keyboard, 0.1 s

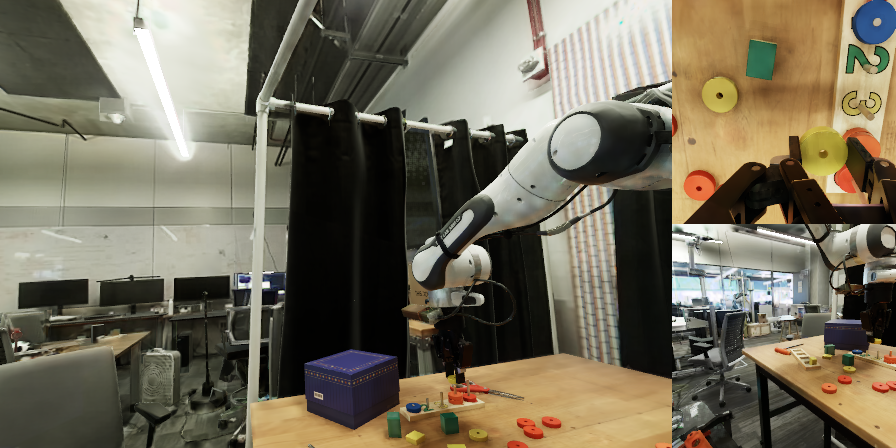R 278 272 853, 0 100 0, -26 1 97, 35. Camera 369, 1 -14 99, 100 5 0

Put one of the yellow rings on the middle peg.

> a1 w6 x35
